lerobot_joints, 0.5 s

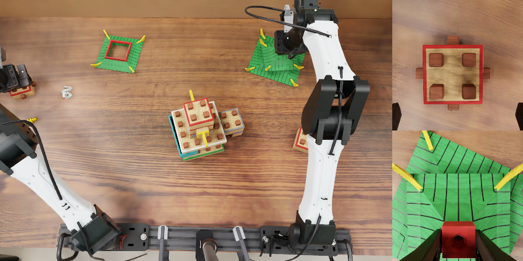R joints 0 144 132 -56 -1 -4, 577 -250 69, 37 3 -93, 7 -100 0, 24. L joints 40 138 122 -55 8 19, 432 589 73, 35 11 -93, 34 -94 2, 94. Camera -7 14 837, 36 2 -93, 2 -100 -1
{"right_j1.pos": 0.3, "right_j2.pos": 144.0, "right_j3.pos": 132.5, "right_j4.pos": -56.4, "right_j5.pos": -1.3, "right_j6.pos": -4.4, "right_grip.pos": 25, "left_j1.pos": 39.6, "left_j2.pos": 138.4, "left_j3.pos": 122.3, "left_j4.pos": -54.5, "left_j5.pos": 7.8, "left_j6.pos": 19.4, "left_grip.pos": 99}

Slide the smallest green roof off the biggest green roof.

{"right_j1.pos": -3.4, "right_j2.pos": 140.4, "right_j3.pos": 134.2, "right_j4.pos": -62.5, "right_j5.pos": -2.6, "right_j6.pos": -7.7, "right_grip.pos": 0, "left_j1.pos": 39.6, "left_j2.pos": 138.4, "left_j3.pos": 122.2, "left_j4.pos": -54.5, "left_j5.pos": 7.8, "left_j6.pos": 19.4, "left_grip.pos": 100}
